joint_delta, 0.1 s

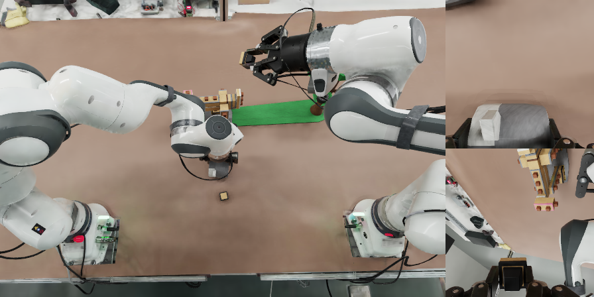R joints 55 -28 -2 -141 15 167 137, 347 -51 486, 40 69 -60, -91 24 -34, 30. L joints -34 24 -32 -129 31 146 -84, 213 36 45, 0 -1 -100, -9 -100 0, 76. Camera -94 18 1032, 35 1 -94, -1 -100 -1

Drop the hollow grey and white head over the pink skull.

R500500500500500500500470 L507484490496481491513459
